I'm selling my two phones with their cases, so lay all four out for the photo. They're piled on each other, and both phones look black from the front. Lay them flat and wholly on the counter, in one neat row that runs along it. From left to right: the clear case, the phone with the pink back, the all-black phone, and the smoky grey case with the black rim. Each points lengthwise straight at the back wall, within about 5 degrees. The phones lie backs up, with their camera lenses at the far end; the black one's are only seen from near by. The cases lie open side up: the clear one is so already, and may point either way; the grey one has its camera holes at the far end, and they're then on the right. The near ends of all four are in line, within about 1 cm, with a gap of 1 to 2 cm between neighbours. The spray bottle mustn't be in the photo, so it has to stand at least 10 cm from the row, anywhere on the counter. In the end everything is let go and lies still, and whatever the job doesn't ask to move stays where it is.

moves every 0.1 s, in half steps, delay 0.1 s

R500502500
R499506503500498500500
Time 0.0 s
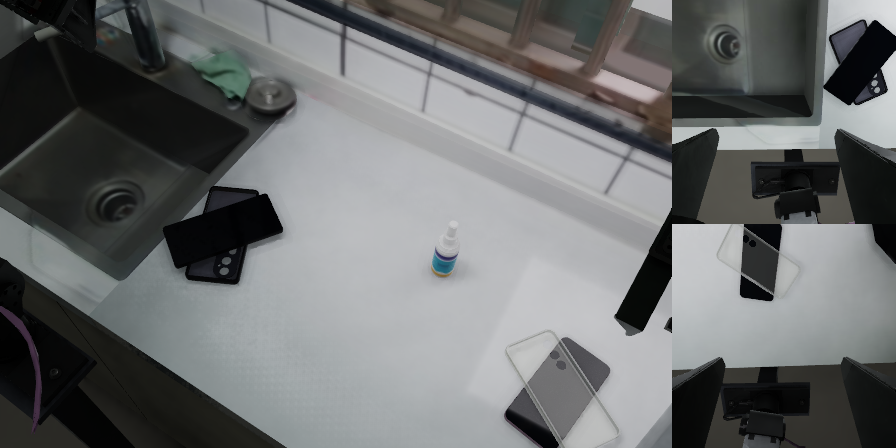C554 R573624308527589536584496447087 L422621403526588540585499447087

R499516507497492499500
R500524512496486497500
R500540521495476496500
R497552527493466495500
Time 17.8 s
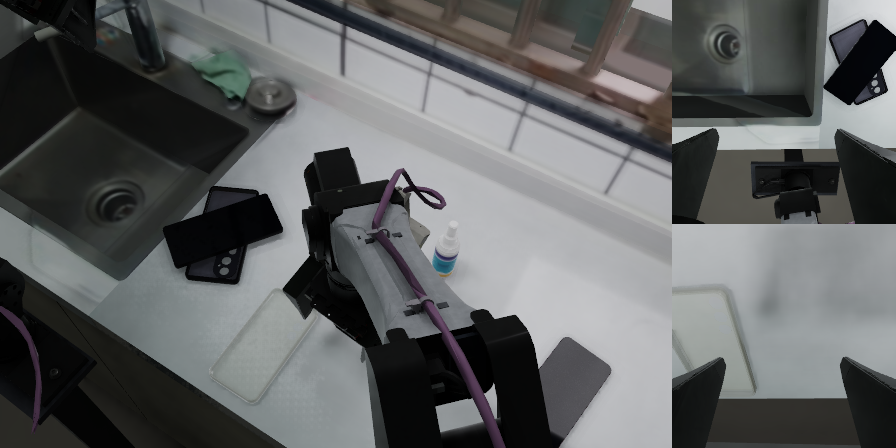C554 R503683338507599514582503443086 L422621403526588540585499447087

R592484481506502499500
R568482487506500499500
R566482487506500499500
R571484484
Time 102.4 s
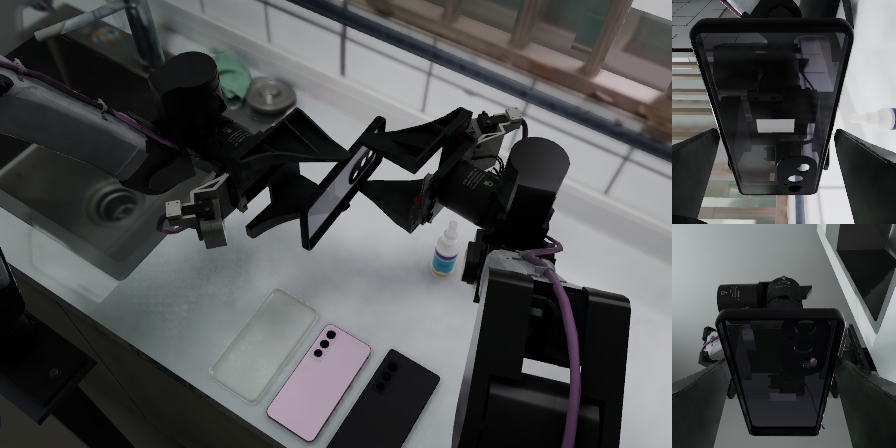C554 R508644375421503561503600499077 L502643364579500439499600499086

R516494500502504499490 L495488516503496496500
R528494501502508499490 L492486527503492496500
R545496494499514498490 L486482542503490496500
R557496487497522495490 L483476560503484496500
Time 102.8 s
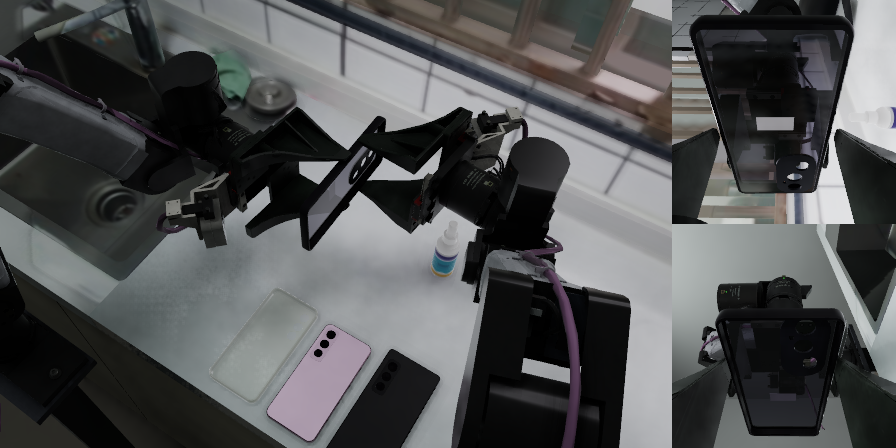C554 R508644375421503561503600499077 L502643365580500440499600499086

R565498469493530488490 L482474558503484496500
R562488455497536481490 L486474549503488496500
R555480442501538470490 L493480529503494496500
R550488438500538463490 L499486514
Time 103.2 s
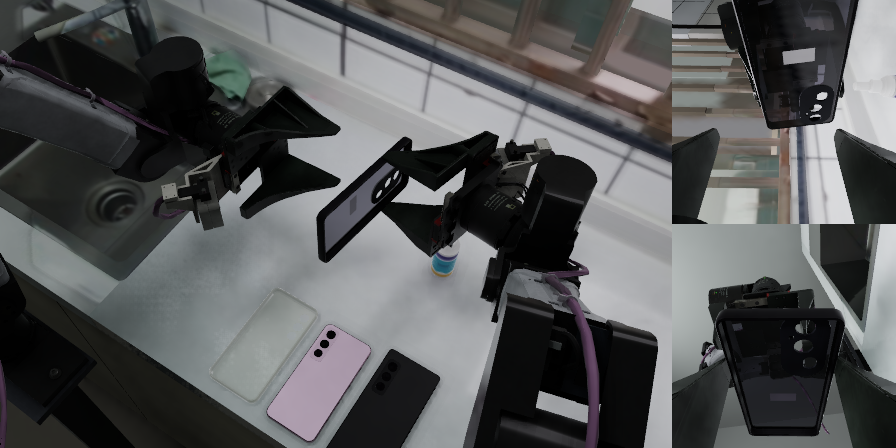C554 R516648370430513570505599486077 L499641373584500446500600499086

R549502436497536458490 L504492498501502497500
R550512438495534453490 L505496493
R551520440493530449490 L505500493
R550524442492526448490 L504504495498502501500
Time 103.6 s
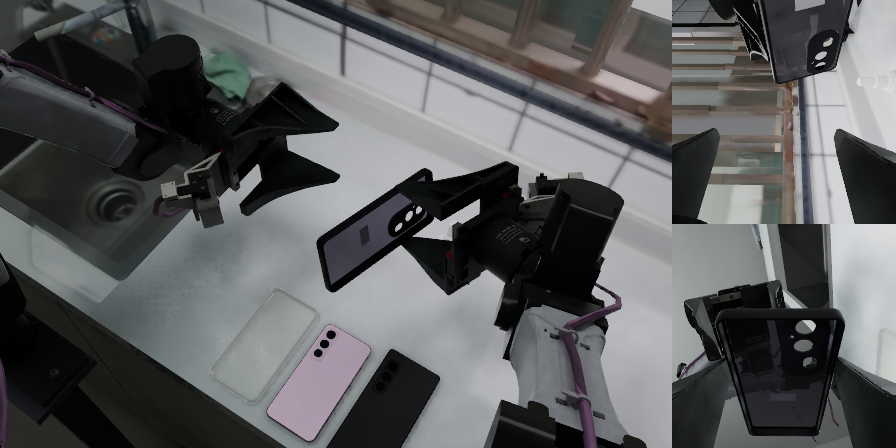C554 R521649359445532577519595474077 L499641373584499447501600501086

R550528442489520447490 L504506498
R550534442484516447490 L503506501
R549536443482512446490 L503506501
R551530447482510446490 L503506501
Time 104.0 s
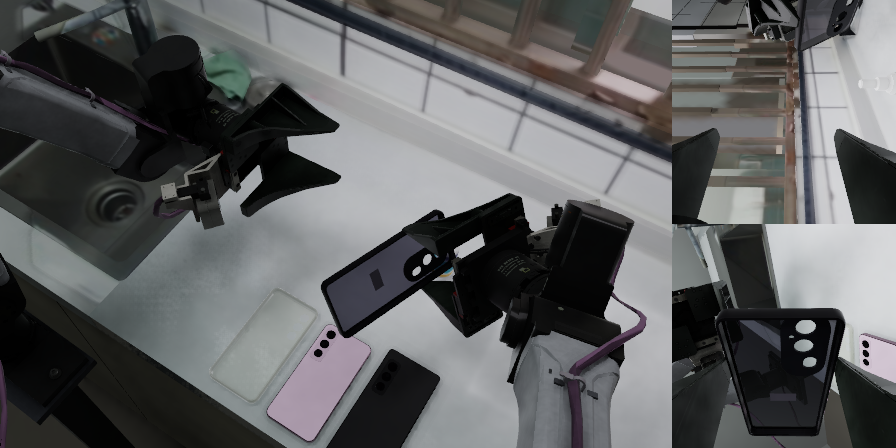C554 R525656348460554574537583459077 L500640373584499446502600501086

R552524453482506446490 L503506501
R554518457483502445490 L503506501
R550518459482496446490 L503506501
R549520457480494447490 L503506501
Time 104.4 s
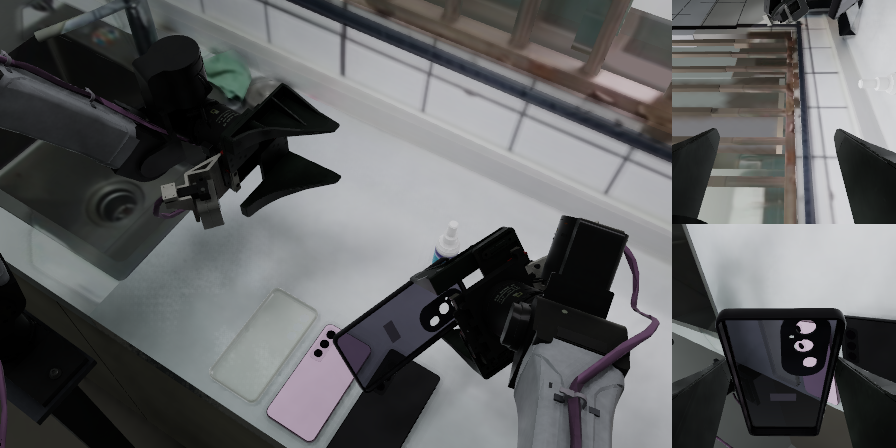C554 R530665338474574562553565445077 L500640373584499446502600501086

R548522458479490450490 L503506501
R543524458476488452490 L503506501
R541528459475486454490
R540534460471484456490
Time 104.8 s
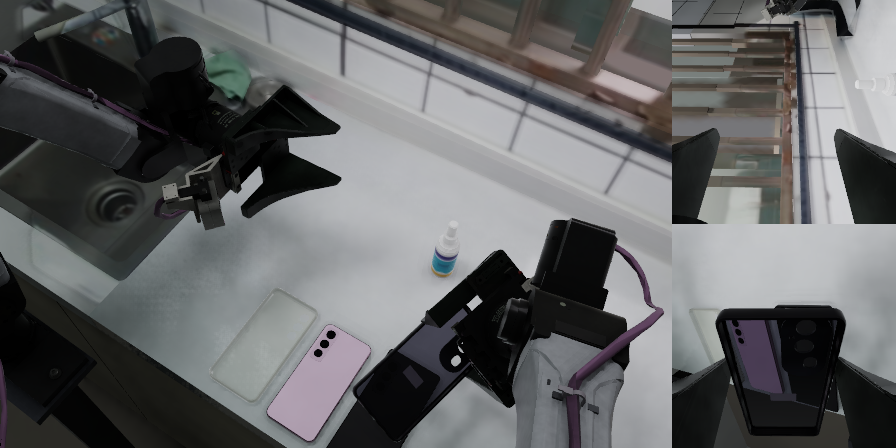C554 R534671329488587547568542440077 L500641373584499446501600500086

R540542457469482460490
R539542458468482463490
R536544462470482466490
R531544465473484472490
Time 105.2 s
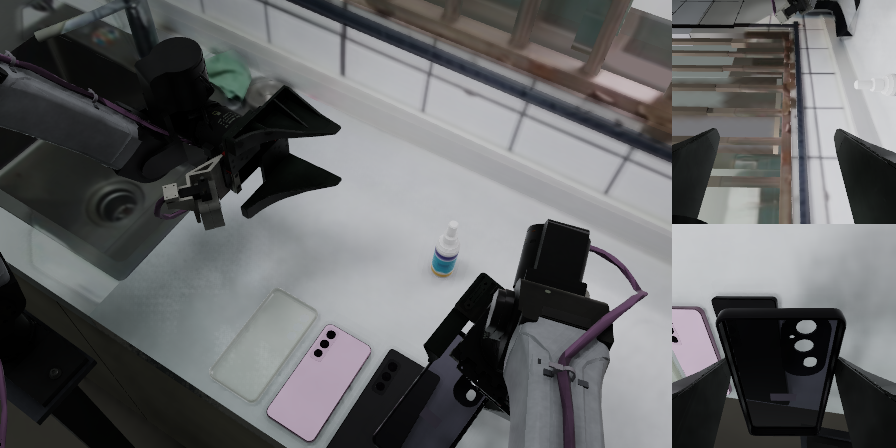C554 R538679322499595530580519443077 L500642373584499446500600500086

R523534471478490480490
R517534472481494486490
R512534475484496491490
R507534476484496493490
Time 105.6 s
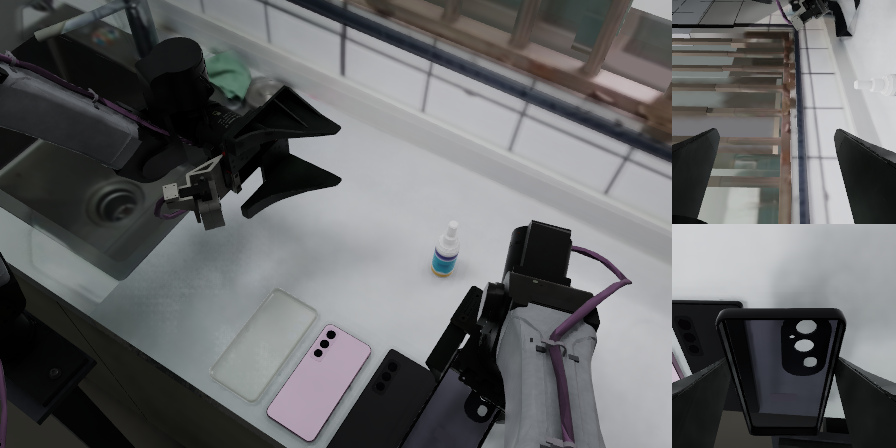C554 R541685320506598520585506447077 L500642373584499446500600500086

R506530478488496495490
R505520484493498495490
R504518486494500497490
R502520487494500497490
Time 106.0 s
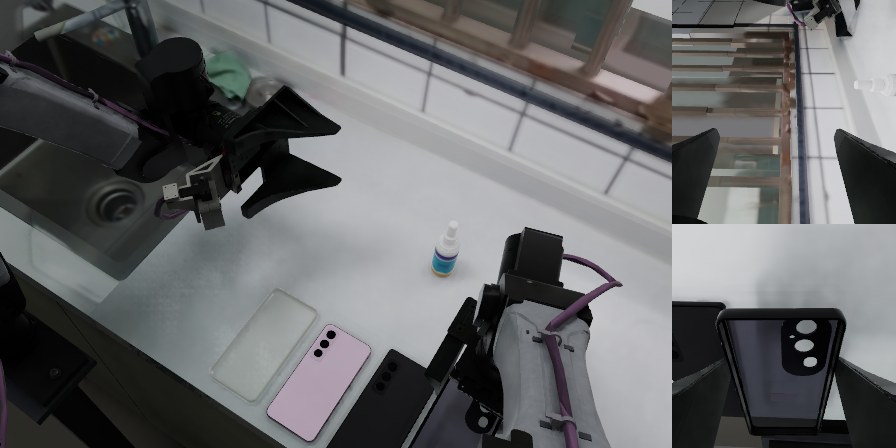C554 R542688318507599515586502449077 L500642373584499446500600500086

R502524487495500498490
R501522486495500498490
R502518487
R502514487
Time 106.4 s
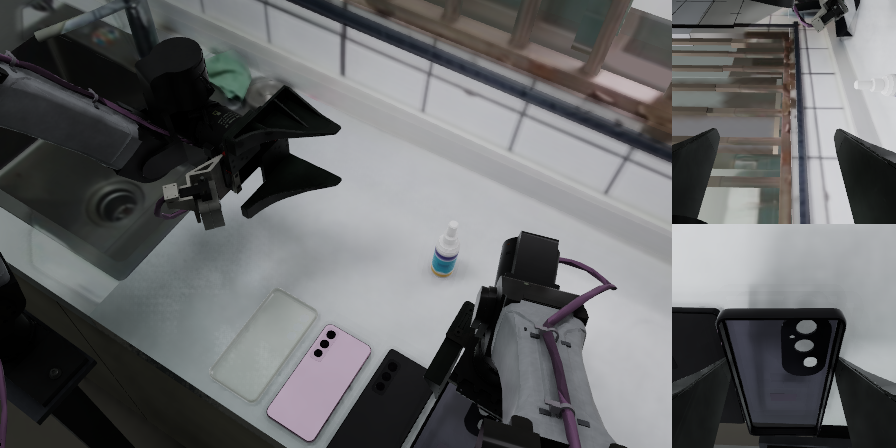C554 R542691318507599514586501449077 L500641373584499446500600500086

R502510487
R502508487
R500508488
R500508488
R502506487
R502506487
R501506490
R501506490
R501506490
R501506490
R501506490
R501504490
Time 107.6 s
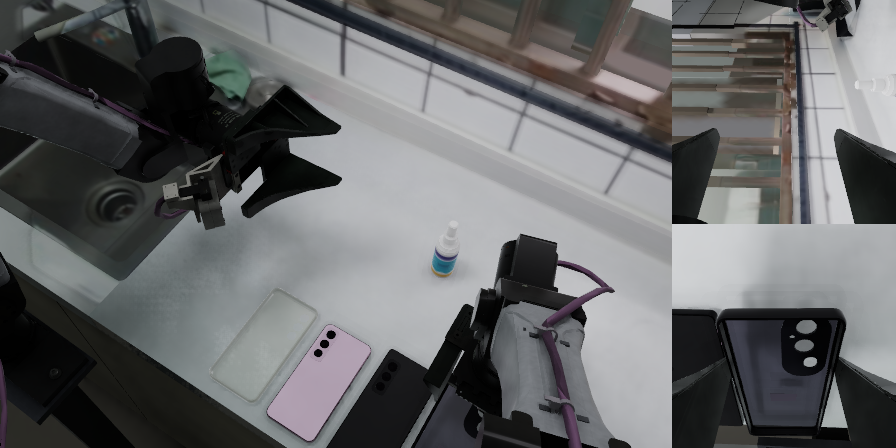C554 R542692317507599513586501449077 L500641373584499446501600500086

R502504492
R502504492
R501504493
R501504493
R502504492
R501504493
R501504493
R501502493
R501502493
R501502493
R501502493
R502506492496502500490
R501510493
R501514493494502501490
R501518490491502500490
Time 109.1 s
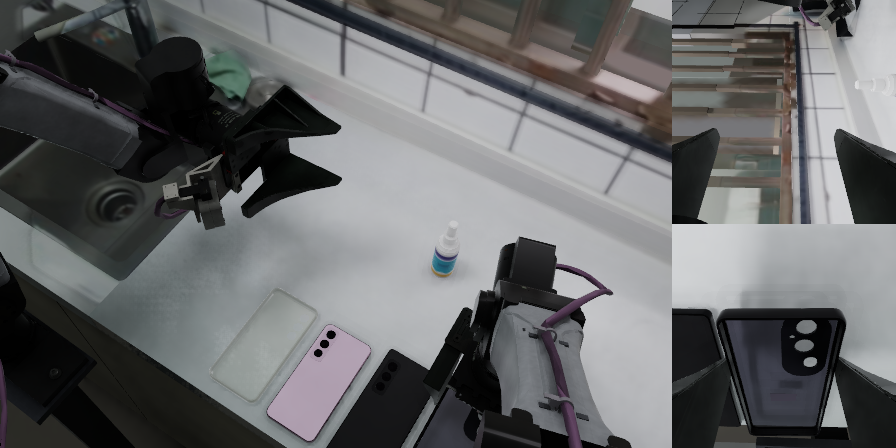C554 R542693317507599512586500449077 L500641373584499446501600500086

R501520490491502500490
R501518493494502501490
R502516495
R502514495496502500490
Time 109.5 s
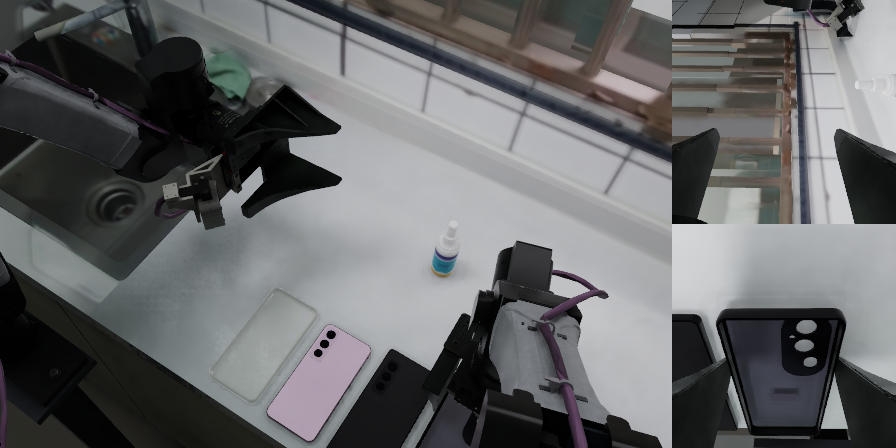C554 R542696316507599508586498449077 L500641373584499446501600500086

R502510495
R502506495
R501502497
R501502497
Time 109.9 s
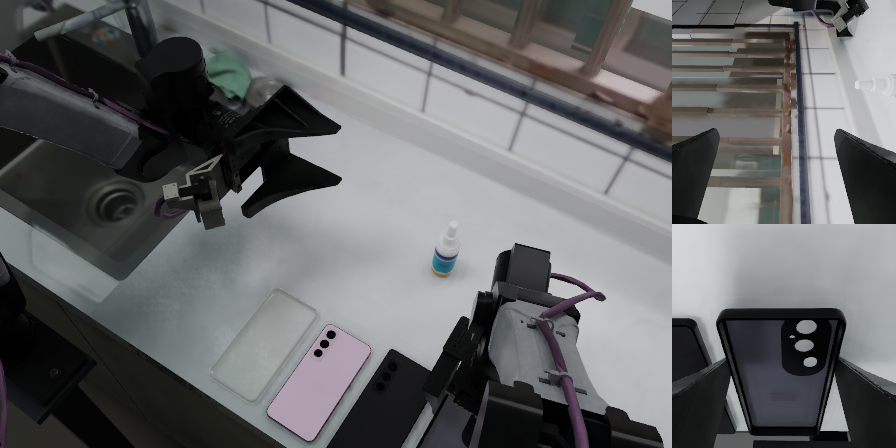C554 R541697315507600507586498449077 L500641373584499446501600500086

R501502497
R501502497
R501502497
R501502497
R503502496
R501502497
R501502497
R501502497
R501502497
R501502497498500501514
R501502497498500501511
R501502497498500501510
hold
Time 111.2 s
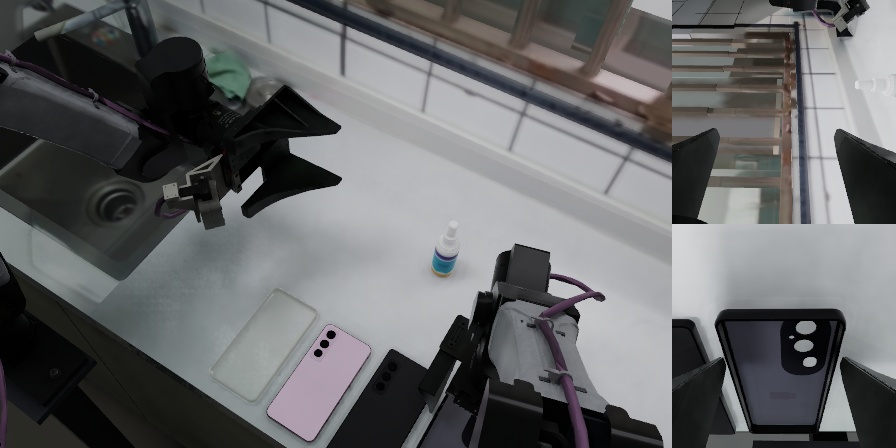C554 R542697315507600506586497449086 L500641373584499446501600500086

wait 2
R500490500503500501500
R499482498504500500500
R500470500510500497500
R499458503514500497500
R501440506522500495500
R501430506528500493500
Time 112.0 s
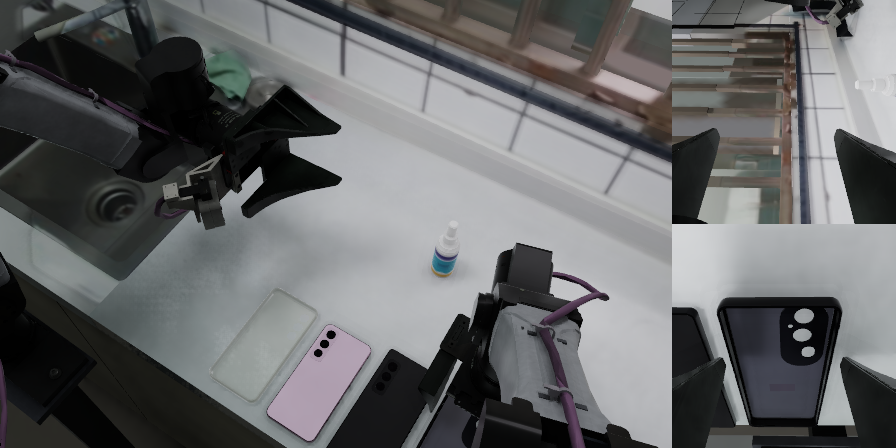C554 R541694315508599509586498449086 L500641373584499446501600500086

R501412506534500491500
R499400503536500491500
R501398502538500490500
R501398506538500490500
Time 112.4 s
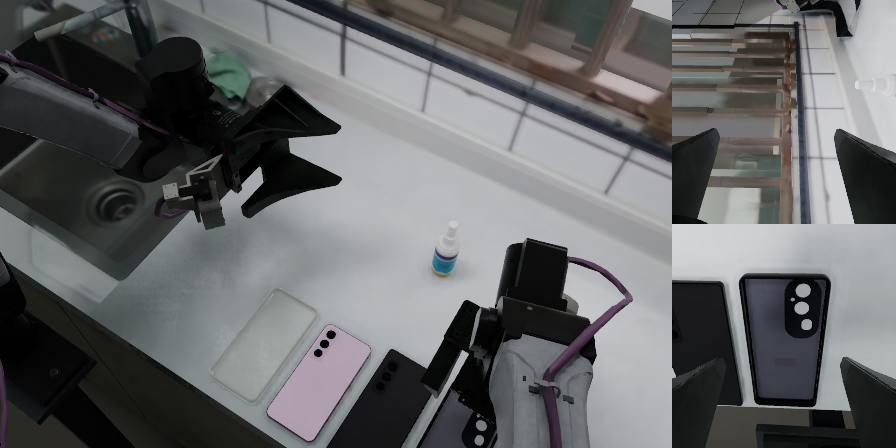C554 R541681315512596525586502449086 L500641373584499446501600500086

R500422509530500493500
R502442512522500495500
R504470516512500498500
R503484514506500499500
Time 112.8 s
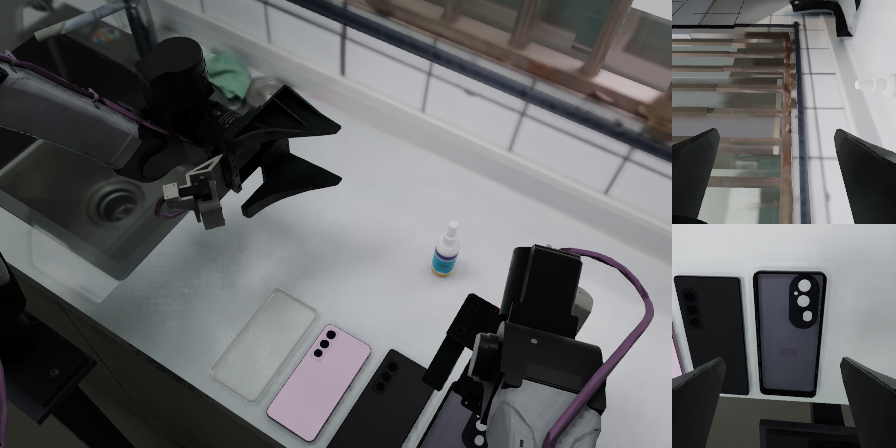C554 R541673314515592536586505450086 L500641373584499446501600500086

R503492514504500500500
R503492514
R503494514503500501500
R503498514
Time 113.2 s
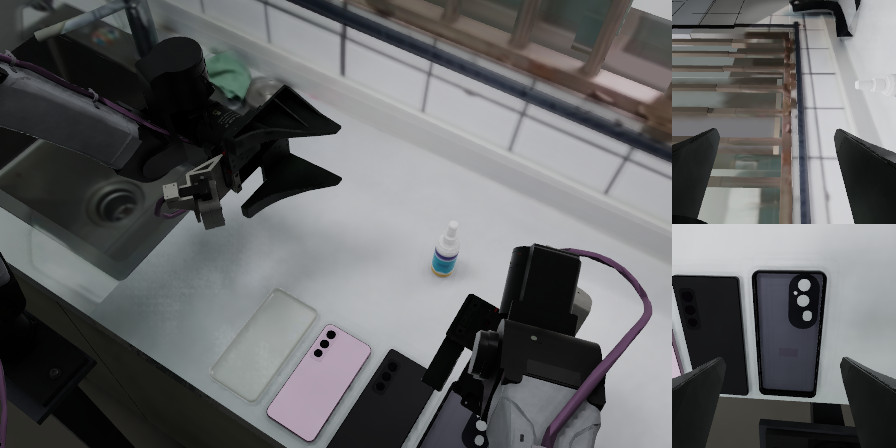C554 R541674314515593534586505450086 L500641373584499446501600500086

R502502515503500501500
R502500512
R500500509500500500500
R500500509
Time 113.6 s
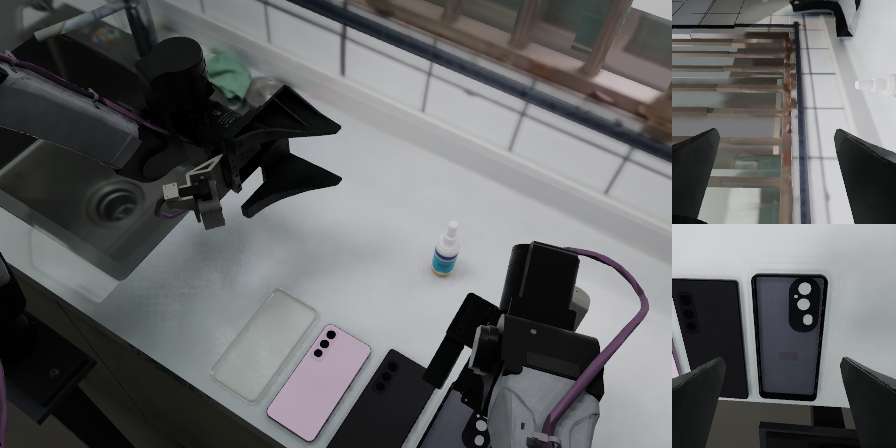C554 R541675315514593533586505450086 L500641373584499446501600500086

R502498508
R504494507
R502492508
R502492508
